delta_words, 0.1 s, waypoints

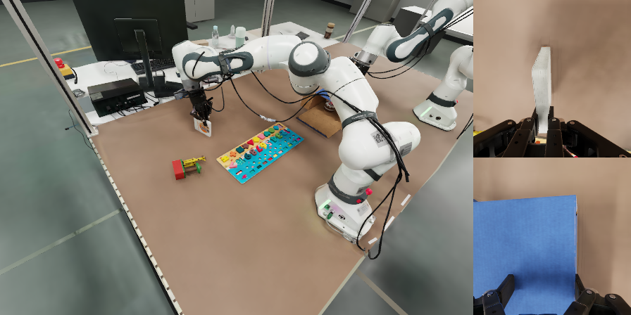R 690 635 1113, -17 97 -15, 73 23 65, 80. L -96 674 818, 29 94 -20, 58 0 82, 14. Camera 752, 6 75 66, 100 -8 0

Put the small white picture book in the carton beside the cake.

R right 1 down 5 tipaway 0 L down 1 tipaway 0 close 14
